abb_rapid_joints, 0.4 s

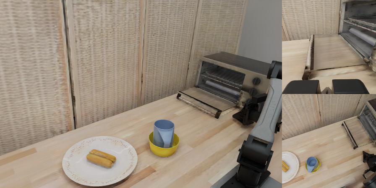R joints -76 128 45 65 -67 -15, 243 -355 22, 98 -14 -12, -15 -99 -3, 0. Camera -177 596 557, 70 -58 -42, -62 -78 4
MoveAbsJ [-76.3,127.8,45.1,64.7,-67.2,-14.9], vmax, fine, tool0;
g_MoveTo 0.0;

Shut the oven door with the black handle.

MoveAbsJ [-75.4,127.4,44.8,65.5,-67.0,-14.6], vmax, fine, tool0;
